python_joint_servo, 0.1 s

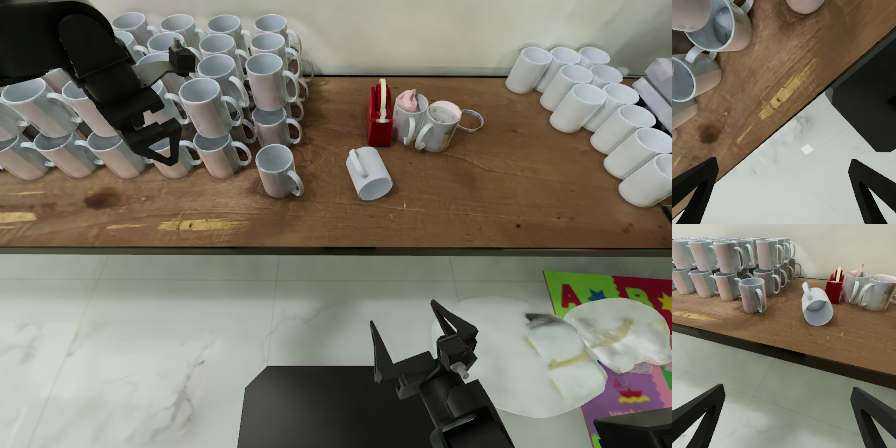R joints -7 35 99 -121 -28 -78 -13, 319 -80 134, 92 31 -24, 31 -95 -2, 99. L joints 83 -56 -96 95 80 -6 -78, 559 305 262, 6 4 -100, -73 -69 -7, 99. Torso joints 60. Base. Camera 217 26 593, 50 0 -87, 0 -100 0
right.servo_j([-0.119, 0.604, 1.731, -2.107, -0.486, -1.359, -0.221])
right.gripper.move(0.099)
left.servo_j([1.455, -0.977, -1.679, 1.658, 1.395, -0.105, -1.358])
left.gripper.move(0.099)
torso.move(0.060)
base.move(0.000, 0.000, 0.000)

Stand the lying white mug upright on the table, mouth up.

base.move(0.010, 0.002, 0.000)
